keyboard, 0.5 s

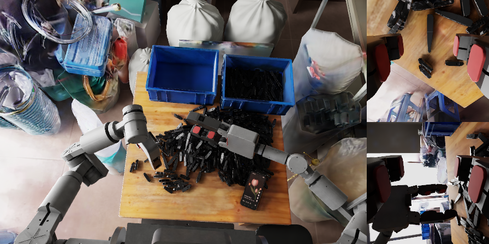R 41 1130 496, -88 17 44, 15 99 -8, 106. L -161 1239 389, 0 100 -1, 56 0 -83, 106. Camera 1291, 0 91 41, 100 0 0

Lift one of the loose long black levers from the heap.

L> a2 f6 s1 x6
